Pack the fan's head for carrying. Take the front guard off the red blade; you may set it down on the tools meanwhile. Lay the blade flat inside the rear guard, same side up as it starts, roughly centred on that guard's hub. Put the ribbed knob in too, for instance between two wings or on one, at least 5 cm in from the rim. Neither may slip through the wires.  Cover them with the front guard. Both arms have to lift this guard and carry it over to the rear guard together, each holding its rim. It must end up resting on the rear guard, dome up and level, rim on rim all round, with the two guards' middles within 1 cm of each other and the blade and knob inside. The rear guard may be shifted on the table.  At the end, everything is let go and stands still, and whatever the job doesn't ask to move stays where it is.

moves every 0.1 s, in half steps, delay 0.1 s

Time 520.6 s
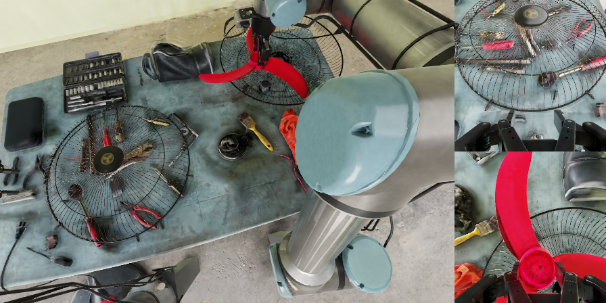C570 R529650393500600500483500599058 L338663283541591512529500404063

R638542650500534500490
R635544635500532500490
R630544618500528500490
R606538594500522500490
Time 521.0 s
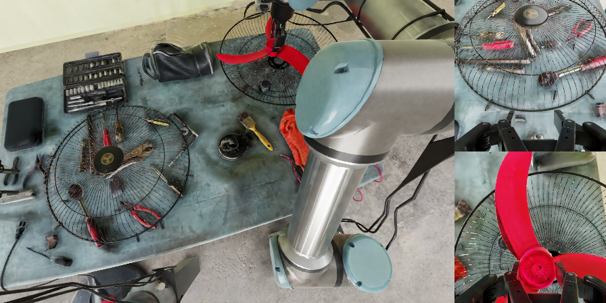C570 R548655414500600501499499600058 L338663283541591512529500404063

R574528562500516500490
R545518536500510500490
R524512518
R512508508
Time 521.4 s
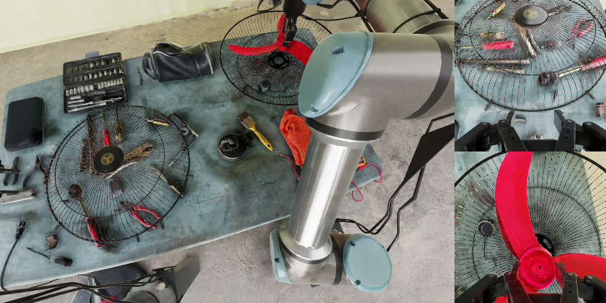C570 R556658421500600501505499600058 L338663283541591512529500404063

R505506504
R502504501
R500504500
hold
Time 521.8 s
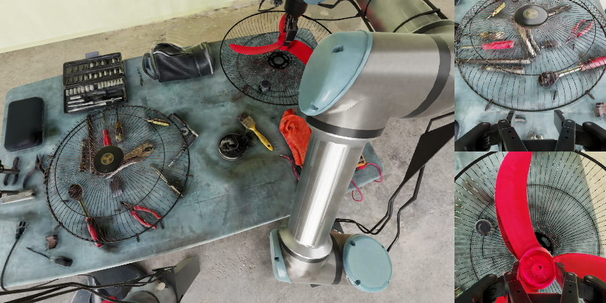C570 R557658422500600501506499600058 L338663283541591512529500404063

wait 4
R500512500
R502524501
R502534501
R504542501
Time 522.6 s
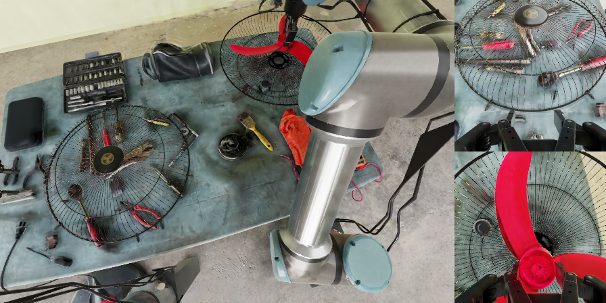C570 R557659422500600501506499600058 L338663283541591512529500404063

R504546501
R504546501
R504546501
R504548501
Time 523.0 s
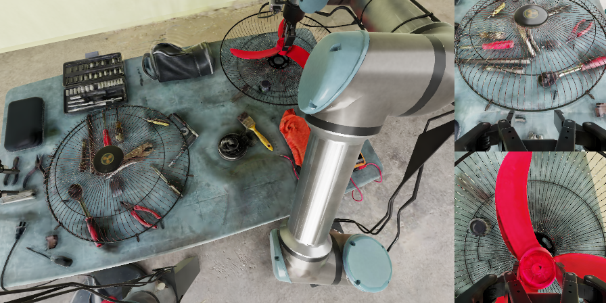C570 R557665422500600501506499600058 L338663283541591512529500404063

R504548501
R504550501
R502550501
R502546501
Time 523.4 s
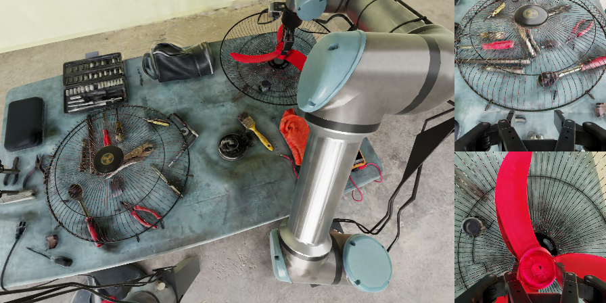C570 R557670422500600501506499600058 L338663283541591512529500404063

R502540501
R502536501
R502528501
R502524501
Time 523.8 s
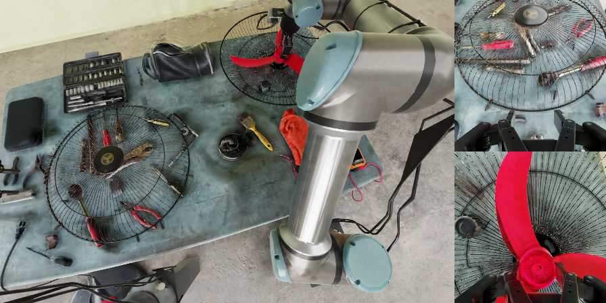C570 R557676422500600501506499600058 L338663283541591512529500404063

R502518501
R502516501
R502510501498500499518
R500508500498500499518
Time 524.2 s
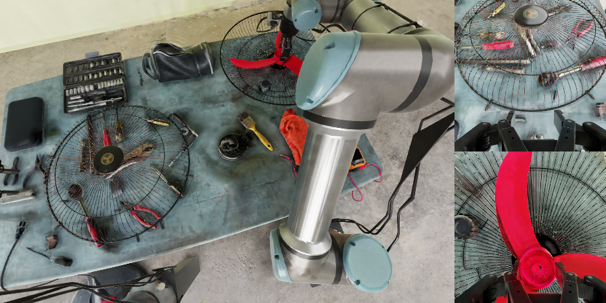C570 R558678422500600501506499600058 L338663283541591512529500404063

R500506500498500499518
R500502500500500500518
R500502500500500500515
hold
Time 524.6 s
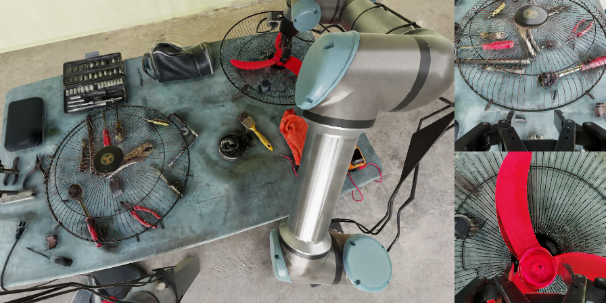C570 R558679422500600500506500600076 L338663283541591512529500404063

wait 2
R500490500
R500478500
R500458500
R500440500
R494418498
R489402494
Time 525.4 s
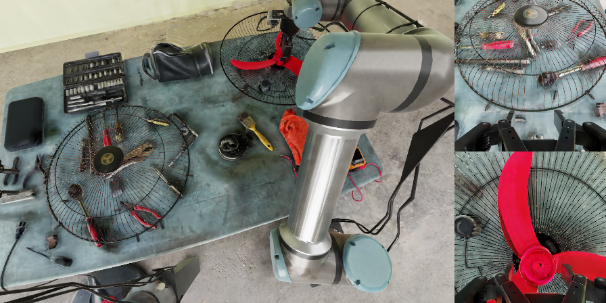C570 R558676422500600500506500600075 L338663283541591512529500404063

R483402488
R478404484
R478420484
R480434485
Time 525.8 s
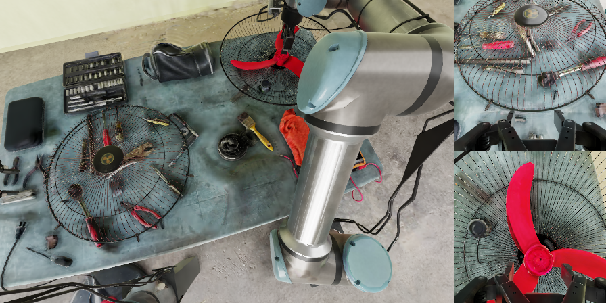C570 R556665421500600500506500600075 L338663283541591512529500404063

R486454491
R491468495
R494480498
R498486499
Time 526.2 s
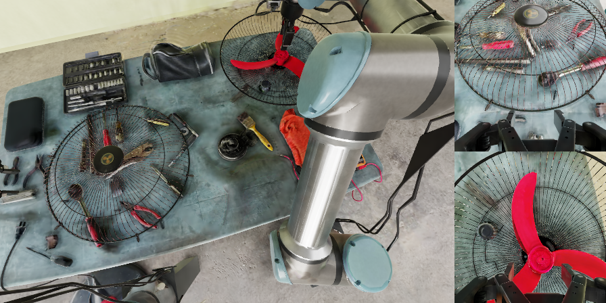C570 R554660419500600500506500600075 L338663283541591512529500404063

R498490499
R500492500
R500494500
hold
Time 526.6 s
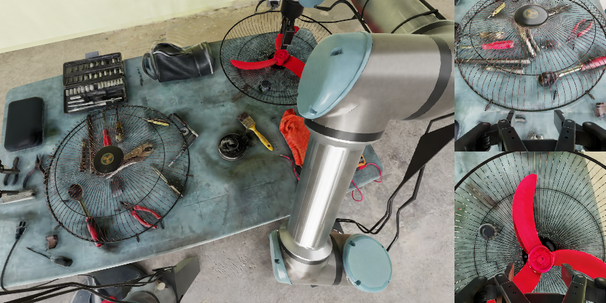C570 R554659419500600500506500600075 L338663283541591512529500404063

hold
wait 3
R490502497
R463502484501498503500
R422500462504498506500
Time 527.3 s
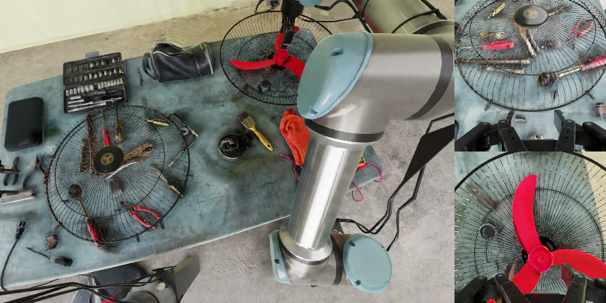C570 R553658419500600500506500600075 L338663283541591512529500404063

R371500431507498511500
R324498396508498515500
R283500358508498520500
R323500379507498517500
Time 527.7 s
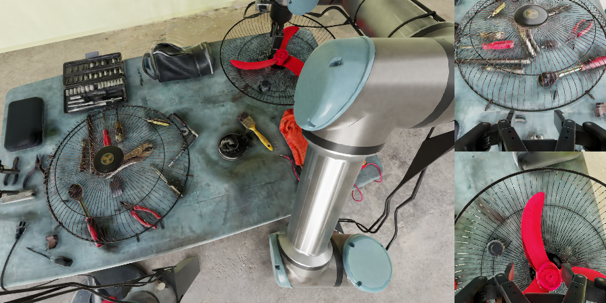C570 R540658412496600503505498600075 L338663283541591512529500404063

R304502347506498521500
R290504313505498523500
R331504342504498520500
R316506303503496522500
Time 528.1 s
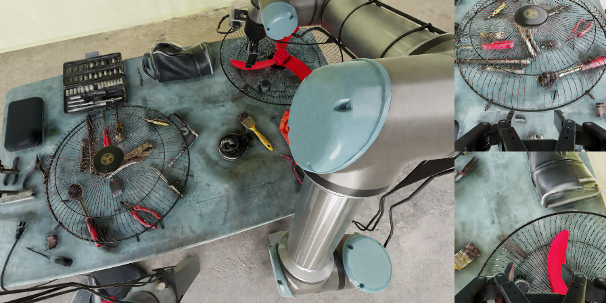C570 R516658394488599505505495600075 L338663283541591512529500404063

R368506350503498518500
R351510304501496521500
R342512263500496525500
R374510301499496521500
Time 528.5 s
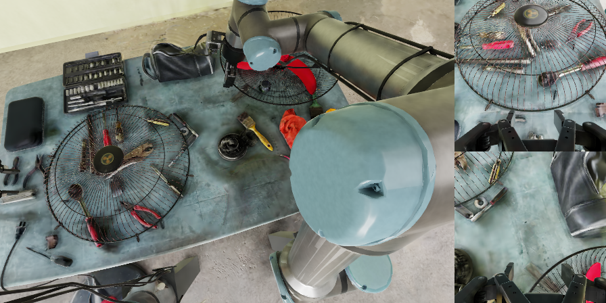C570 R494659370478597506504494600075 L338663283541591512529500404063

R371514264498494525500
R382516243496494524500
R410514292496494520500
R418516275494494519500
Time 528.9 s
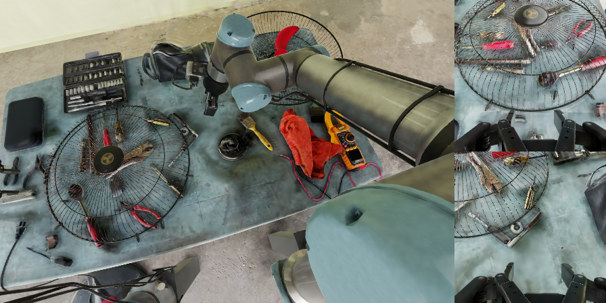C570 R478660342468595505502495600075 L338663283541591512529500404063

R432518276494494519500
R442518277492494518500
R455518296492494518500
R470514341493496515500
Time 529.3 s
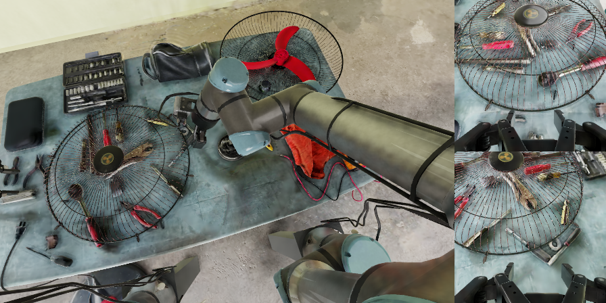C570 R470662316461592502500498600075 L338663283541591512529500404063

R482510393497498510500
R491508438
R496504467
R499504485
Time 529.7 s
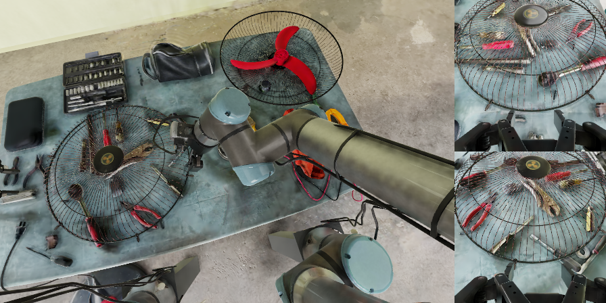C570 R468663304458591500499499600075 L338663283541591512529500404063

R501502492
R499502496
hold
hold
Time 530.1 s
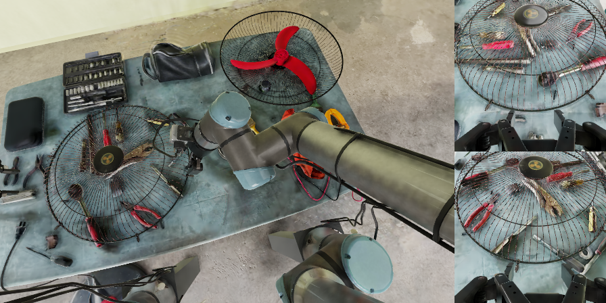C570 R468663303457590500499499600075 L338663283541591512529500404063

hold
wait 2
R499512502498498499465 L503512499500498500477
R499522504498498499465 L503524497498496499477
R497532503497498497465 L506534494498494499477
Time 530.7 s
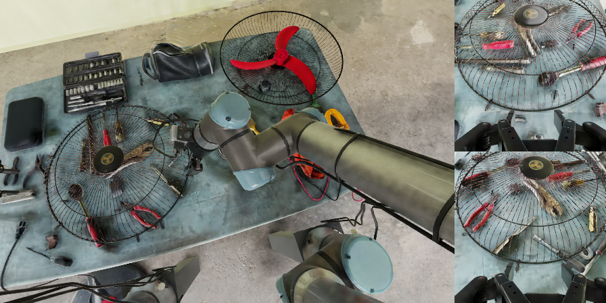C570 R468664303457590500499500600075 L338663283541591512529500404063

R496538505 L509542492498494499490
R496542505497498497479 L509546492498494499493
R496532505499498497495 L506536494
R496532505 L506536494
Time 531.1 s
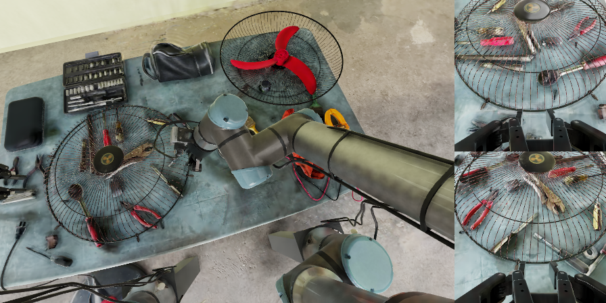C570 R468668303458591498498501600040 L339668282540591512531499405040

R496530505 L506534494498496499500
R494530504 L506534494
R495532503499498497500 L506534494
R497530501 L506532494500496500500
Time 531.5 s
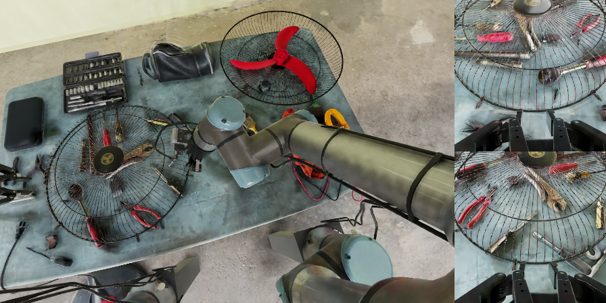C570 R467672304459591498498501600040 L340672281540591512532498405040

R497528501 L506530494
R497526503 L506528496
R497522503 L506526496500496500500
R497518503 L504520495
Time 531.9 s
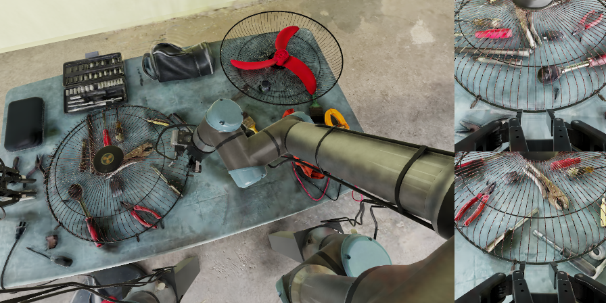C570 R467675304459591497497502600040 L340675281540591513533498406040

R497518501 L505518497
R496516501 L504516499
R496516499 L506516500
R496514499 L506514500
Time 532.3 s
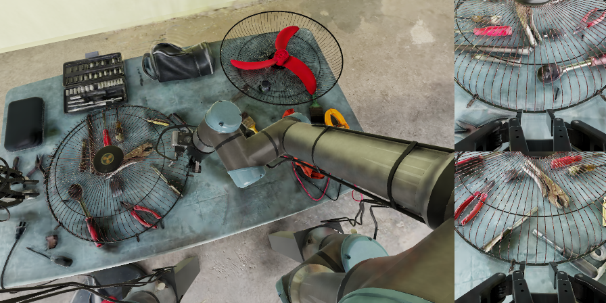C570 R466677304459591497497502600040 L341677280540591513534498406040

R496514499 L506514502
R496512499 L506512502
R496510499 L506510502
R498510499 L506508502
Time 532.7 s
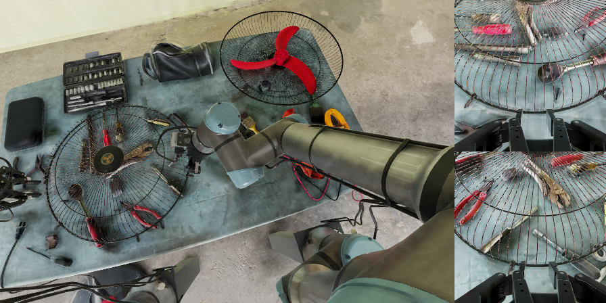C570 R466678304459591497497502600040 L341679281540591513535498406040

R498510499 L506508502
R498510499 L506508502
R497508501 L506508502
R496508501 L506508502
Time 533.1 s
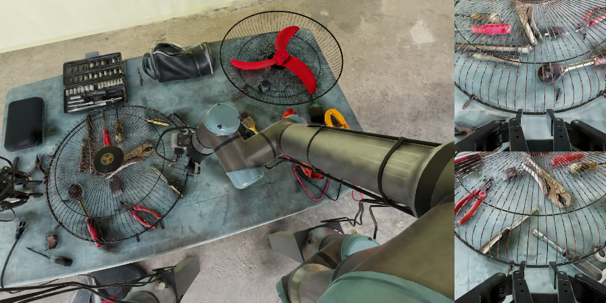C570 R465679304459591497497502600040 L342680281540591513535498406040

R496508501 L504508501
R496508501 L504510501
R496508501 L504510501
R497508501 L506510502
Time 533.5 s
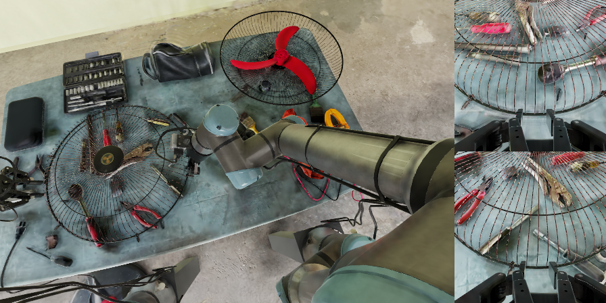C570 R465680304460591497497502600040 L342681281540591513535498406040

R497508501 L506508502
R497506501 L506506502
R498506499 L504506501
R500504500498500499460 L502504501498500499461
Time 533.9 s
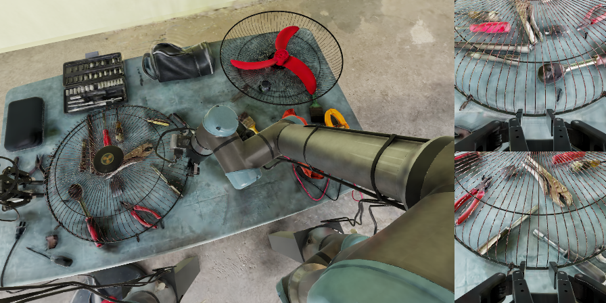C570 R465681304460591497497502600040 L342682281540591513535498406040

R500502500498500499460 L502502501498500499461
R500500500498500499460 L500500500498500499461
hold
R500500500500500500465 L498498499500500500468
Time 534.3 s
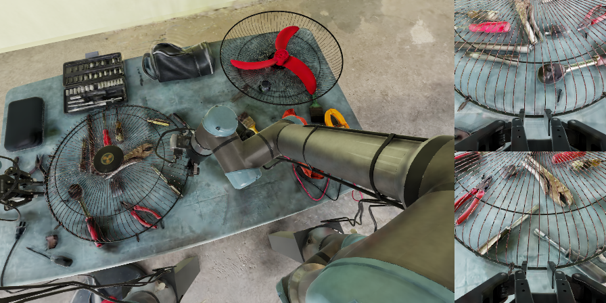C570 R465681304460592497497502600035 L343682281540591513535498406033

R500500500500500500465 L500500500500500500468
R500500500500500500465 L500500500500500500468
hold
R501484503 L502484501
R503468503 L503468503
R520450517 L520450515
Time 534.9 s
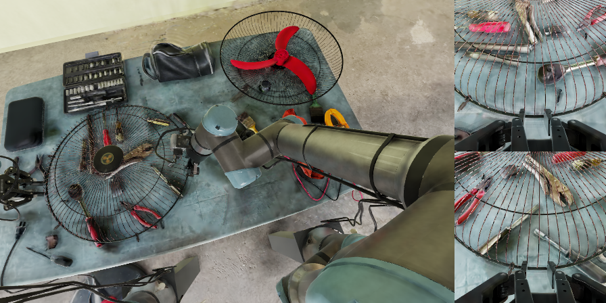C570 R465681304460592496497503600035 L343681281541591512535497406033

R536434531 L534434530
R558426548 L557424546
R575422560 L573420560
R587422568 L585418568
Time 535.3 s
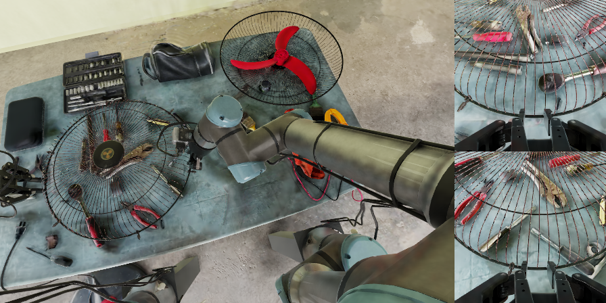C570 R468674307460592496497503600035 L346675284541591512535497406033

R594422573 L592420572
R598422574 L596420573504500501490
R600422575502500501490 L598420574
R600420575 L600418575
